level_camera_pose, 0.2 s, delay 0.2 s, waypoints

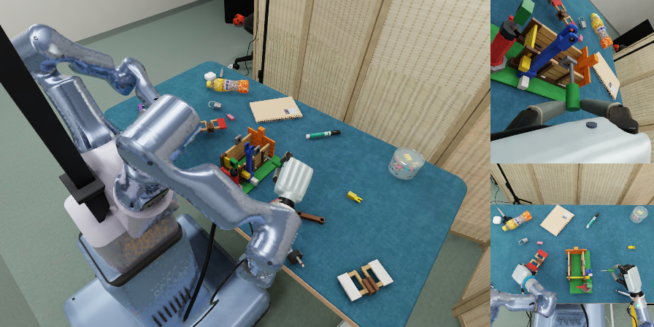R 101 609 557, -28 45 85, 48 -70 53, 15, tips -6 77 132, -4 117 138, -12 86 85, -30 85 81, -49 91 78. L -208 735 880, 42 90 12, -37 5 93, 64, tips -8 53 136, -7 137 144, 5 86 86, 23 87 81, 41 93 79. Camera 780, 0 73 68, 100 0 0
R525652389472545585548430553015t500500500i500500500m500500500r500500500l500500500 L448684470542590512463505593064t500500500i500500500m500500500r500500500l500500500

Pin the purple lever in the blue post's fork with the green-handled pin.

R525652389472545585548430553000 L451684469543590512463506593019
